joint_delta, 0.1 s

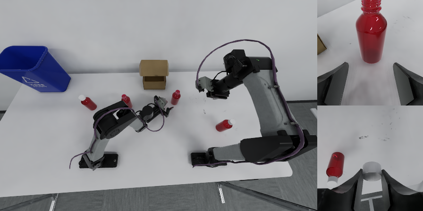R joints 1 90 95 -85 -10 -87, 303 -312 234, 18 18 -97, 98 -4 17, 31. L joints -50 129 47 81 0 0, 341 -89 62, 65 -76 -2, -76 -65 -1, 78. Camera -1 1 728, 44 -3 -90, -1 -100 3

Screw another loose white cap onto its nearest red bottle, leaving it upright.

R500492497507503503493 L500500500500500500501
